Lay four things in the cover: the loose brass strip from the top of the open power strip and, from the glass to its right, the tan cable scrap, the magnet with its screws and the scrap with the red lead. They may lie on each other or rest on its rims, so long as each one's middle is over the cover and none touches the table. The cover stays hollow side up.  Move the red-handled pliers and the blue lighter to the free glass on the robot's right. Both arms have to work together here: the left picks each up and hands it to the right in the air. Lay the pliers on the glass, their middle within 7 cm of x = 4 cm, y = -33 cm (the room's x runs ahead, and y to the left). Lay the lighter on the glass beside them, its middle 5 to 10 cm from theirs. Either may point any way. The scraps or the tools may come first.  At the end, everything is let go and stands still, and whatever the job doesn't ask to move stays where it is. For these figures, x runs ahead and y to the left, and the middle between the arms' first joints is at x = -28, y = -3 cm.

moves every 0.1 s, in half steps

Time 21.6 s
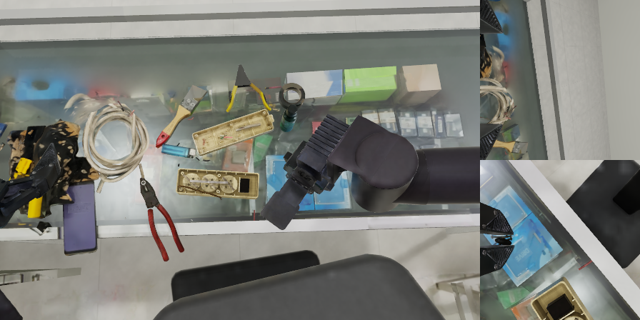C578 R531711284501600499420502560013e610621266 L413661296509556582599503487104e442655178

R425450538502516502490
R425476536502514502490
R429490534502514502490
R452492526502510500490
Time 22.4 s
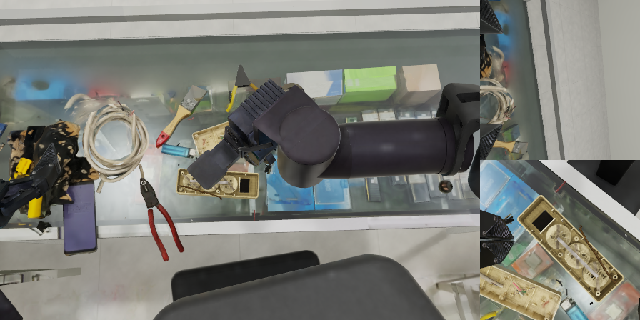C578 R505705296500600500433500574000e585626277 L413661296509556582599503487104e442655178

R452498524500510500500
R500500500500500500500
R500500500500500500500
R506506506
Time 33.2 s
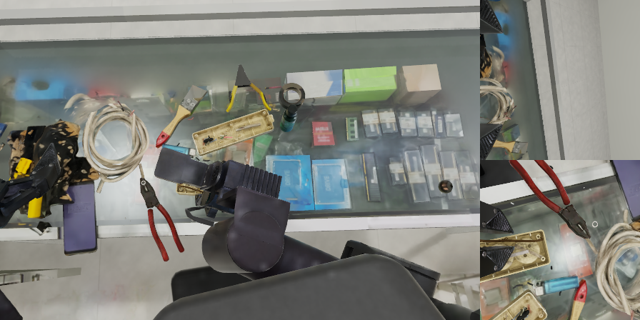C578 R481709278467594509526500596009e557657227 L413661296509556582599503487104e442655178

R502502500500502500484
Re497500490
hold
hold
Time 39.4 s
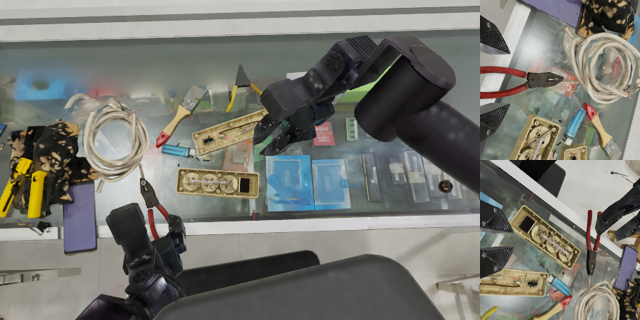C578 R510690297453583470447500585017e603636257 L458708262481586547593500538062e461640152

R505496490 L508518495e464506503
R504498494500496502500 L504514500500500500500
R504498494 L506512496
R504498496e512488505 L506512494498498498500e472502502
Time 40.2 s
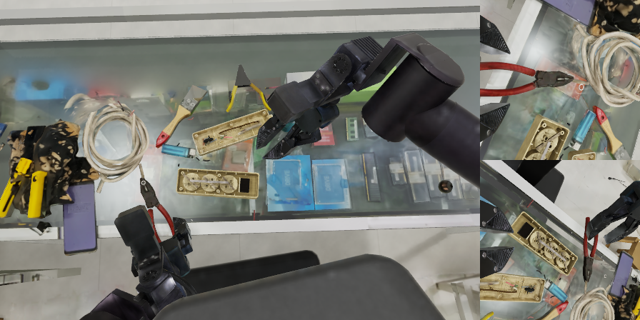C578 R511689295452582468444500583017e605634257 L459712261479587546591500541062e453641153

Le486502503
hold
hold
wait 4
L500506500
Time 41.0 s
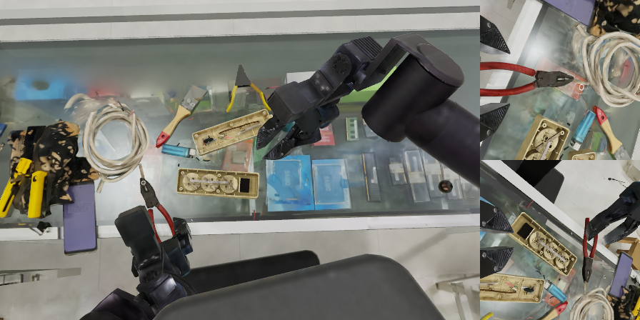C578 R511689295453582468444500583017e605634257 L460712261480586546591500541062e451641153

L500510500
L500512500e467504507
L500508500e457506511
L498510500
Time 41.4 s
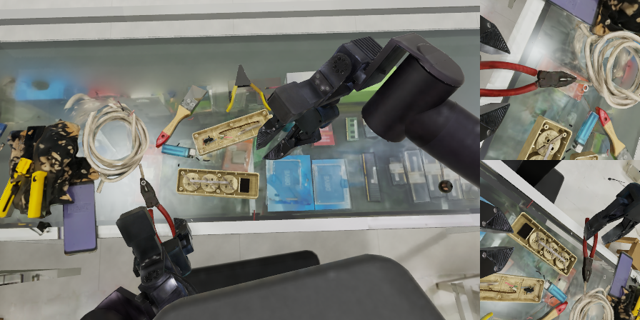C578 R511689295453582468444500583017e605634257 L460714261479587546591500541062e447642154

L500510502
L500512500
L498508500e469504510
L498508500e463504511
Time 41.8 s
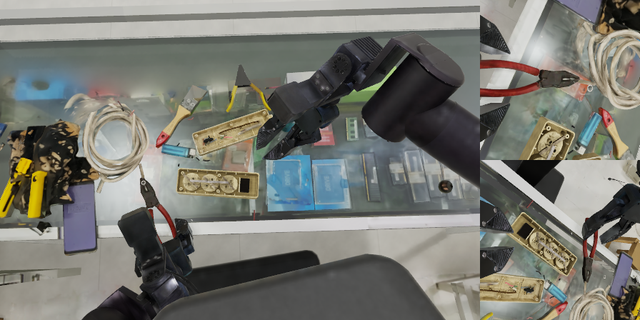C578 R511689295453582468444500583017e605634257 L460716261480587546591500541062e444642155

L498510502
L500508502
L500506500
L498506500e481502509
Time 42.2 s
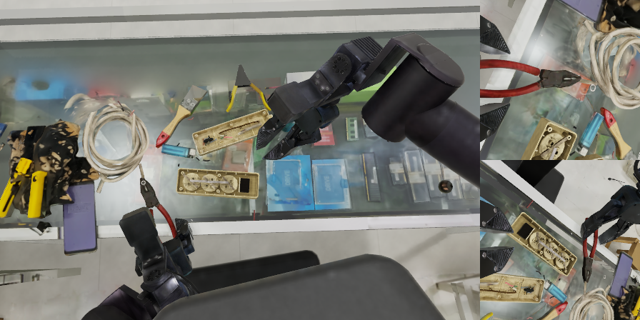C578 R511689295453582468444500583017e605634257 L460718261480587546591500541062e441642156

L498508500e477502508
L498508500
L500500500
L500500500
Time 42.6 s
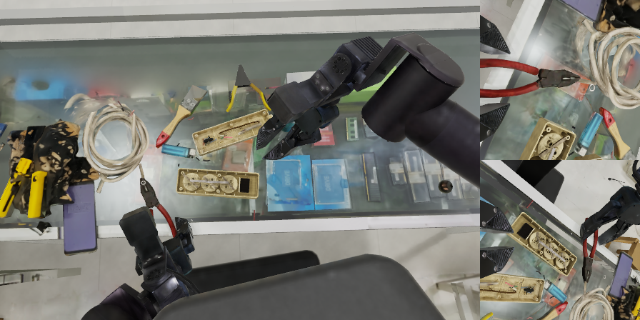C578 R511689295453582468444500583017e605634257 L460718261480586546591500541062e439642157

L500498500
hold
hold
hold
hold
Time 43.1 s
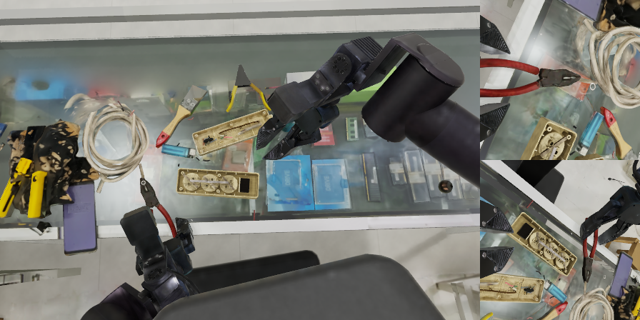C578 R511689295453582468444500583017e605634257 L460718261480587546591500541062e439643157

L498494500502498500470
L498490500502498500470
L498494498500500500478
L500496500500500500484
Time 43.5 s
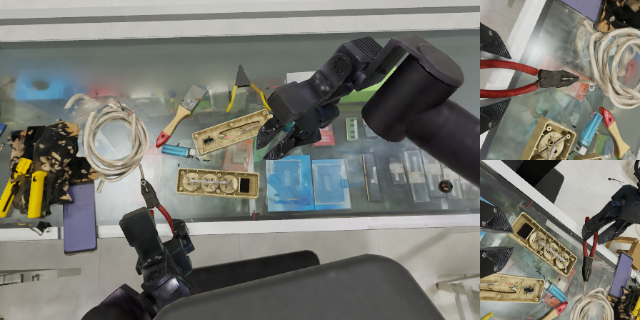C578 R511689295453582468444500583017e605634257 L460717261480586546591500541049e439642156

L498496502502500500485
L498498502502500500485
L498498502
L498498502
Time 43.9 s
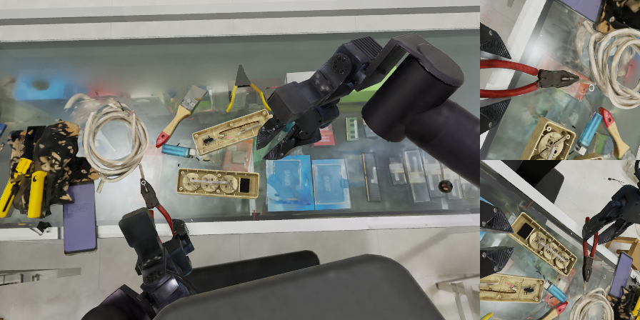C578 R511689295453582468444500583017e605634257 L460717261480586546591500541049e439642156

hold
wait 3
R500500500500500500535 L500480502
R500500500500500500535 L500464500
R500500500500500500526 L504444504500504500490
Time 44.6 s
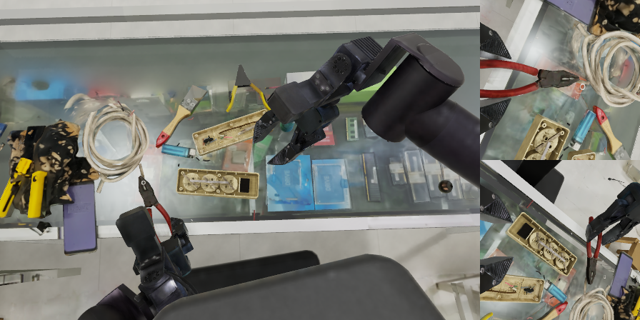C578 R511689295453582468444500583043e605634257 L460713261479586547591500541049e438642156

R500500500500500500510 L506432504500508500490
L503438510502508500490
L511450517502518500490
L524456520500530500490
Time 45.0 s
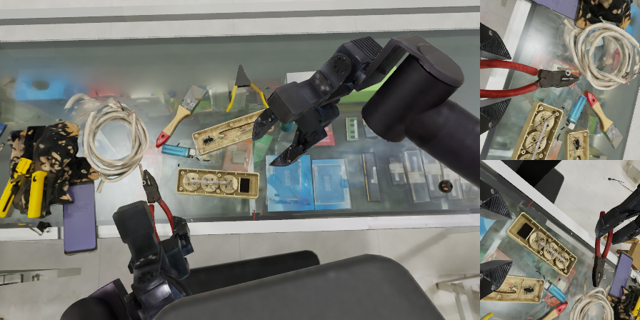C578 R511689295453582468444500583052e605634257 L463701262486587547596499530049e436643159

L524464528502536500490
L524476532504536500490
Re506490506 L522486530504536502490
Re506490506 L524490528502536502490
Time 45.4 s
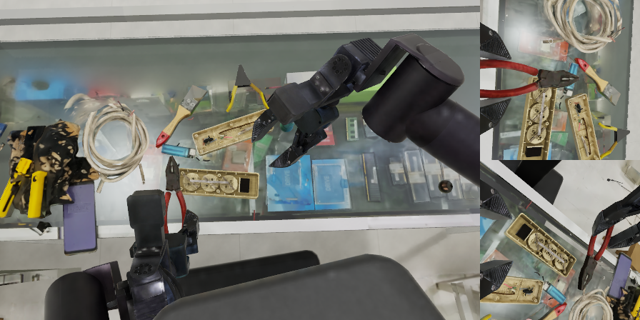C578 R511689295452582467444501583052e605633257 L469697266499587550600499503049e429646168

R502500504 L524494528502536502490
L526494530502536500490
L528496526502536500490
L526496526502536502490e442498578
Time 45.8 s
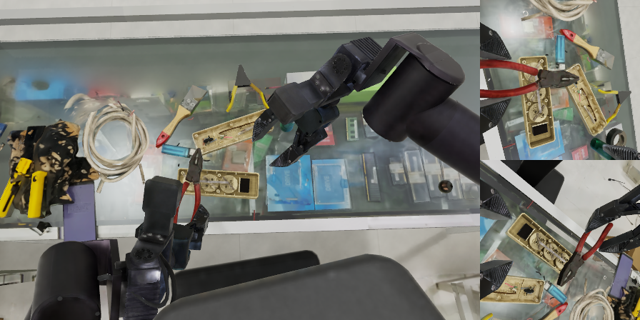C578 R512689295453582468444500583052e606633258 L476696270513586549597499478049e421648180

L526498524500538502490e435490585
L524498528502538502490
L524496530502536502490
L526496528502536502490e455480585
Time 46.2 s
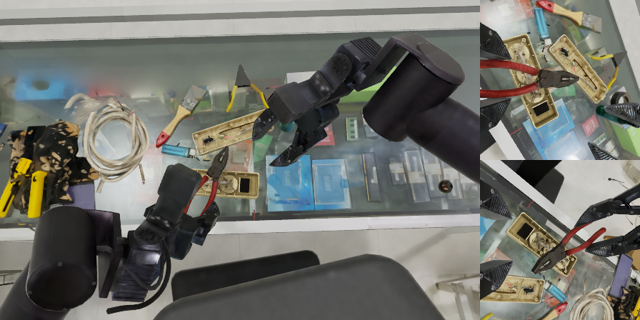C578 R511689295453582468444500583052e606633258 L482696274525587543588498452049e412647195

L528494530502536500490e451470588
L522496530502538502490
L523492534504536502490
L530488532504536502490
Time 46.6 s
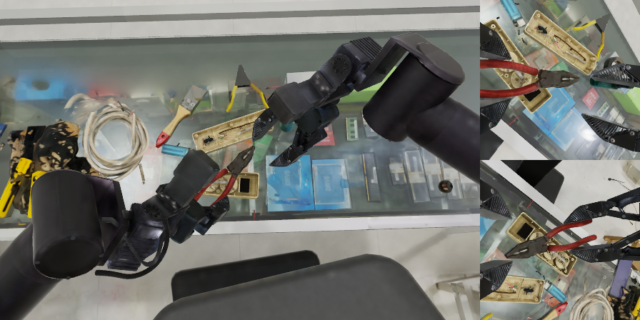C578 R511689295453582468444500583052e606633258 L489696278536586535572498431049e406642211

L534484533502532502490e485466591
L530482532502524502490e487464585
L521484534504520502490
L516488525504514500490
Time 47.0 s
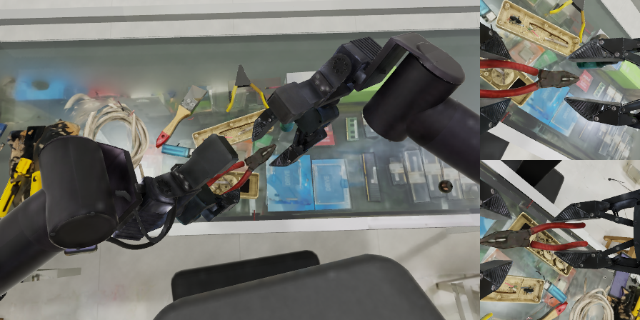C578 R511689295453582468444500583052e606633258 L494693283541586529559499419049e404637225

L515486517502506500490
L513488511e499482534
L515488511e493476536
L503492514
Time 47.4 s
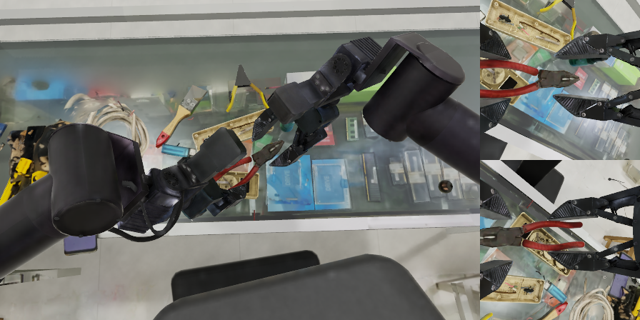C578 R511689295453582468444500583052e606633258 L497691284542586528558499418049e404634231

L505492512
L509492507500502500490
L511492507e496480526
L507492507e492474525
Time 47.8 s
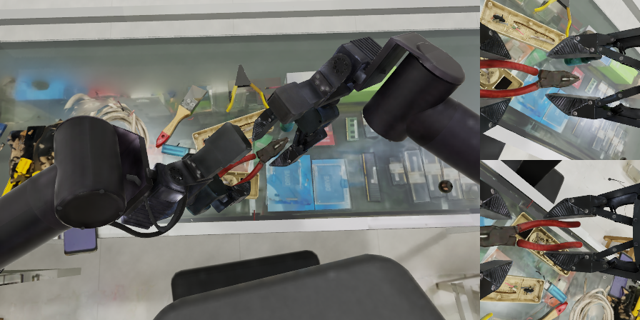C578 R511689295453582468444500583052e606633258 L499690285542586528557499418049e405632234

L497496508
L497498508
hold
hold
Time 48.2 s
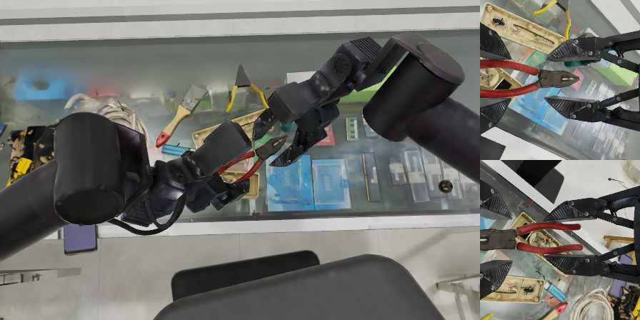C578 R511689295453582468444500583052e606633258 L499690286542586528557500418049e404631235

hold
hold
R498500498500500500460
R496500496500500500460
R496498496500498500468
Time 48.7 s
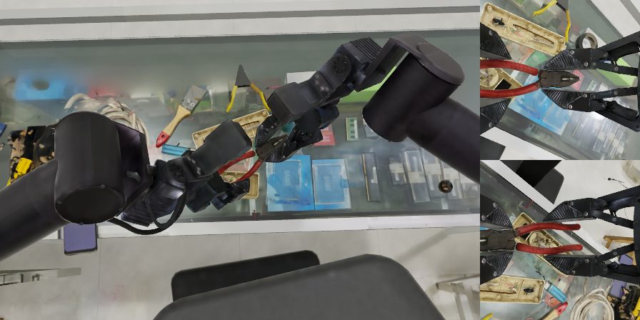C578 R511689295453582468444501583027e606633258 L499690286542586528557499418049e404631235

R496498498502498500484
R496500498500498500484
R496500496500500500484
R498498496
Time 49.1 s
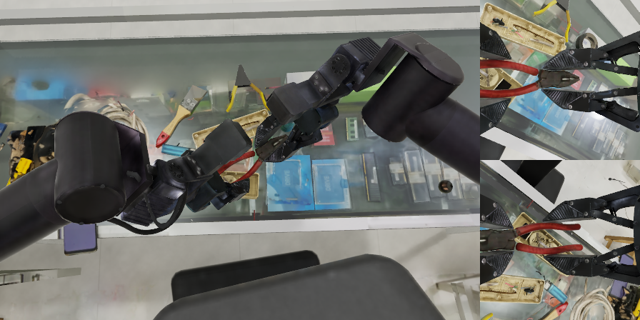C578 R511690295453582468444501583027e606633258 L499690286542586528557499418049e404631235

R498498496
hold
hold
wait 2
L500498500500500500518
